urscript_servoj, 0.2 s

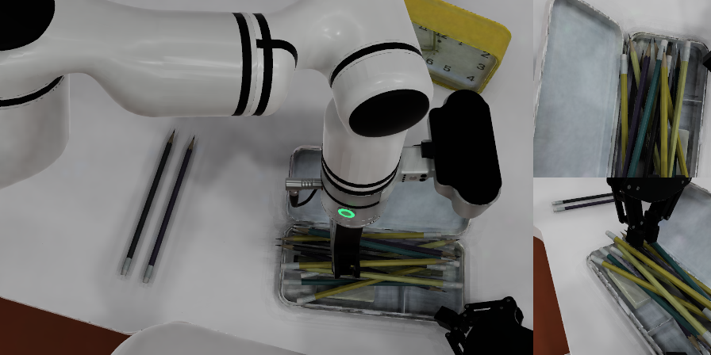R joints 22 72 -171 -80 -163 25 203, 249 -151 25, 29 69 -67, 92 -39 0, 0. L joints -81 -109 -37 -56 94 -73 10, 278 -26 65, -13 -8 -99, -95 -26 15, 14. Camera 109 9 752, 32 8 -94, 25 -97 0
servoj([0.3770, 1.2622, -2.9820, -1.3896, -2.8445, 0.4345, 3.5451]) # right
rq_move(255) # right
servoj([-1.4111, -1.9036, -0.6429, -0.9837, 1.6459, -1.2810, 0.1780]) # left
rq_move(197) # left

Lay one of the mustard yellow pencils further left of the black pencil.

servoj([-1.4027, -1.9412, -0.6284, -0.9410, 1.6589, -1.2533, 0.1947]) # left
rq_move(198) # left
